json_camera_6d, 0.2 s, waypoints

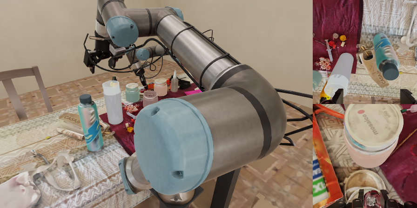R -78 -132 1461, 34 80 50, 10 50 -86, 29. L -215 -141 763, -30 58 76, -74 36 -57, 87. Camera 688, 0 -86 -50
{"right": {"position": [-0.078, -0.132, 1.461], "rotation": [0.933, -0.347, -0.092, 0.099, 0.495, -0.863], "gripper": 0.029}, "left": {"position": [-0.215, -0.141, 0.763], "rotation": [0.601, 0.732, -0.321, -0.740, 0.359, -0.569], "gripper": 0.087}}

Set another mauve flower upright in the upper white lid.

{"right": {"position": [-0.078, -0.127, 1.463], "rotation": [0.933, -0.348, -0.092, 0.100, 0.495, -0.863], "gripper": 0.000}, "left": {"position": [-0.215, -0.141, 0.763], "rotation": [0.601, 0.732, -0.321, -0.740, 0.359, -0.569], "gripper": 0.088}}
